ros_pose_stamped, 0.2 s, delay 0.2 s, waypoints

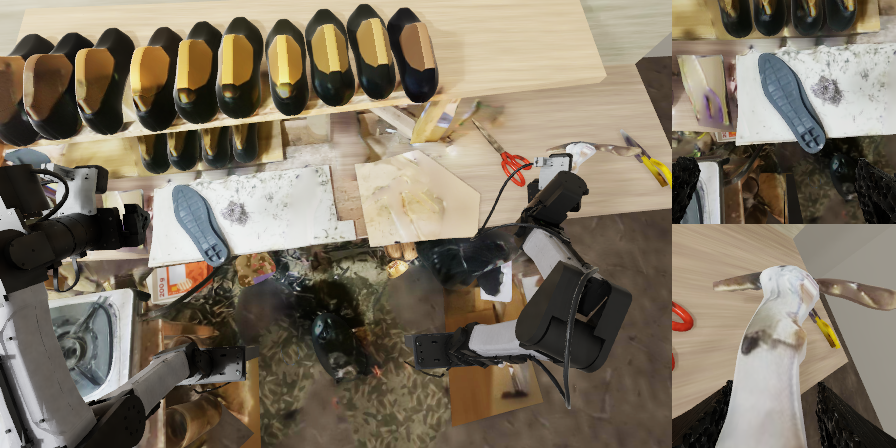R 368 -587 135, 56 -72 -40, -36 -65 67, 47. L 273 353 316, 49 0 -87, -1 -100 -1, 94. Camera 67 -20 878, 30 -2 -96, -6 -100 0
right_pose: {position: {x: 0.3678, y: -0.5874, z: 0.1354}, orientation: {x: 0.835, y: -0.039, z: 0.357, w: 0.417}}
right_gripper: {position: 0.0472}
left_pose: {position: {x: 0.2726, y: 0.3532, z: 0.3159}, orientation: {x: -0.967, y: 0.006, z: -0.254, w: 0.001}}
left_gripper: {position: 0.0940}

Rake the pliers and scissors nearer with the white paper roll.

right_pose: {position: {x: 0.3864, y: -0.6278, z: 0.1361}, orientation: {x: 0.833, y: -0.024, z: 0.369, w: 0.412}}
right_gripper: {position: 0.0049}
left_pose: {position: {x: 0.2725, y: 0.3531, z: 0.3162}, orientation: {x: -0.967, y: 0.006, z: -0.254, w: 0.001}}
